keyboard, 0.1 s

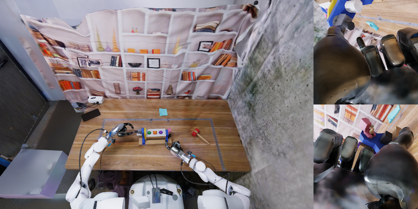R 158 1210 580, -13 35 93, 96 28 3, 91, tips 31 -115 241, 30 -226 240, 36 -146 143, 59 -145 137, 72 -151 119. L -178 1128 626, 88 48 0, -4 6 100, 31, tips -44 153 224, -44 196 223, -21 159 126, 2 160 127, 18 171 111. Camera 1289, 1 78 62, 100 -2 0

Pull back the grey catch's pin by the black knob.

R> a2 f2 w2 i1 q1 l1 z3
